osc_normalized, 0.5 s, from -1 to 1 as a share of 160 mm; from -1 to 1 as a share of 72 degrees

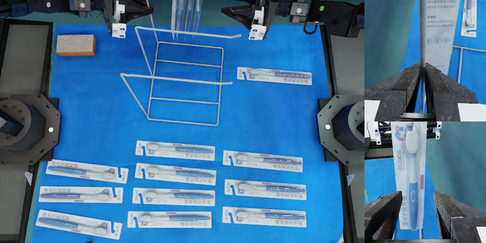R 260 -84 216, 15 99 -8, 99 -15 1, 32. L 274 104 175, 8 -96 -25, -100 -8 -1, 2. Camera -162 28 768, 24 -1 -97, 0 -100 1

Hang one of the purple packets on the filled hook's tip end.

[-0.219, -0.172, -0.391, -0.424, -0.038, -0.189, -0.03, 0.000, 0.000, 0.000, 0.000, 0.000, 0.000, 1.00]
